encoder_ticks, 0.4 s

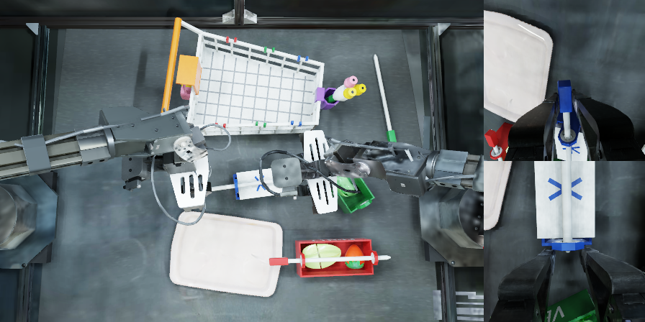R joints -19 1 44 33 22 -54, 73 -107 47, -7 47 -88, 99 14 0, 23. L joints 18 16 13 -21 65 -161, 51 72 79, -33 -5 -94, 94 12 -33, 13. Camera 0 1 862, 14 -1 -99, 0 -100 1
1832,2064,2543,2425,2294,1430,23,2256,2230,2194,1813,2792,215,13

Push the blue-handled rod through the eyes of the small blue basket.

1832,2064,2543,2425,2294,1430,22,2253,2274,2135,1814,2804,205,0
